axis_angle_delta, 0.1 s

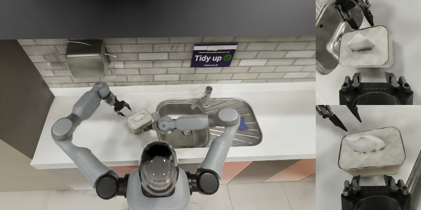R 454 72 63, 37 44 -82, 53 -82 -21, 61. L 554 195 106, -5 -48 -87, -51 76 -39, 57. Camera -193 17 1281, 57 -3 -82, -4 -100 1

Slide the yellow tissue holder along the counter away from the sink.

right position: 0.1 -0.2 -0.6; rotation: 0.87 0.48 -0.06 9.2; gripper: 6.4
left position: -1.8 1.9 1.5; rotation: -0.04 -0.03 -1.00 0.2; gripper: 5.7
